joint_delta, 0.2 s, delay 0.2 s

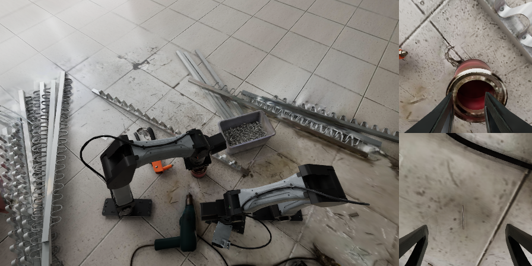R joints 97 83 43 -47 -9 -67, -56 -88 29, -17 3 -99, 26 97 -1, 94. L joints -63 103 78 -65 -9 -79, 173 28 85, 15 7 -99, 27 -96 -3, 36. Camera -154 0 911, 50 2 -87, 3 -100 0

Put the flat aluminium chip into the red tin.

R501500500500500500501 L601400397517495537501
